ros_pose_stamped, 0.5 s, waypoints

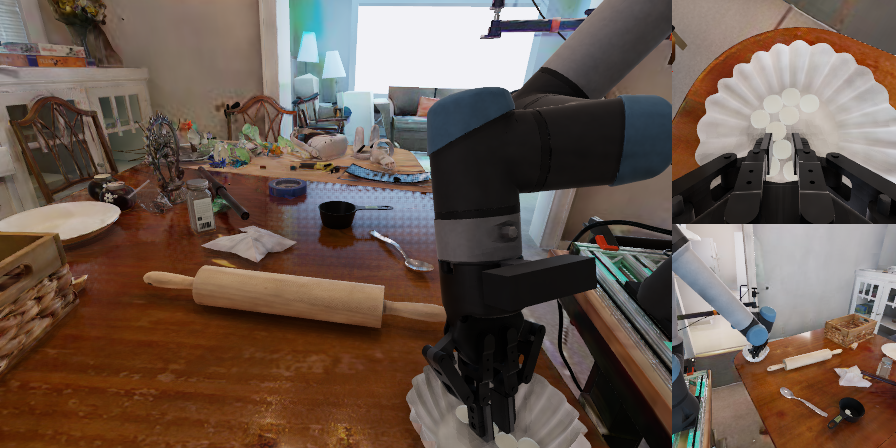R 336 266 26, -21 31 -93, 83 56 0, 18. Camera 438 539 329, 20 -89 -40, -97 -23 3
pose: {position: {x: 0.3363, y: 0.2662, z: 0.0263}, orientation: {x: -0.458, y: -0.869, z: -0.089, w: 0.166}}
gripper: {position: 0.0178}

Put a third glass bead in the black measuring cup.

pose: {position: {x: 0.3448, y: 0.2510, z: 0.0931}, orientation: {x: -0.457, y: -0.869, z: -0.087, w: 0.167}}
gripper: {position: 0.0000}
